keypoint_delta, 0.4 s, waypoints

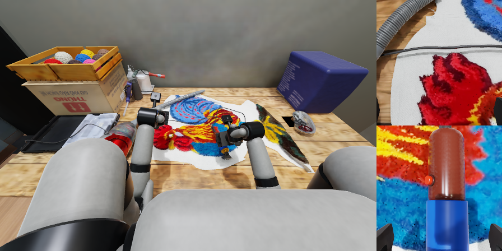R 186 525 407, -11 86 50, 98 1 20, 71. L -171 438 499, -12 64 76, 98 19 0, 89. Base. Camera 627, 0 71 70, 100 0 0

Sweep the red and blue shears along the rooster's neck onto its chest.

R504471483493489516501489518 L500500500500500500500500500 B500500500
